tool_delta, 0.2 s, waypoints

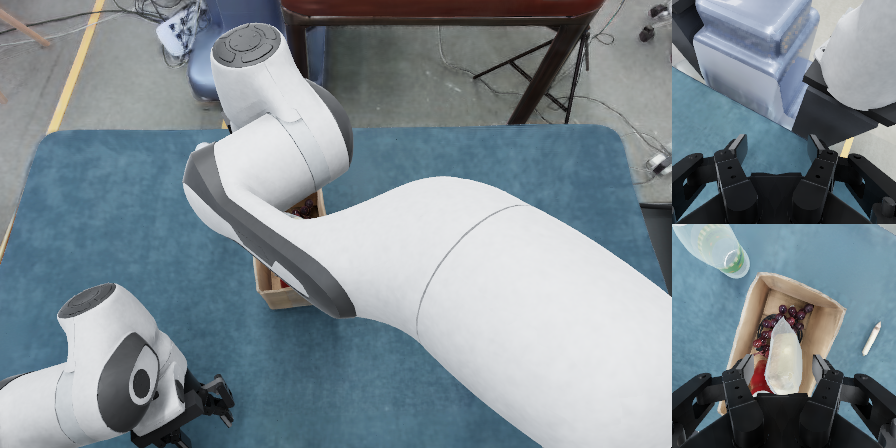R -84 637 327, 1 100 1, 90 -1 44, 62. L -214 783 -42, 27 83 -49, -87 0 -49, 64. Camera 864, 0 92 39, 100 0 0

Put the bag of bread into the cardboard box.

R499499468501499500501 L500500500500500500501
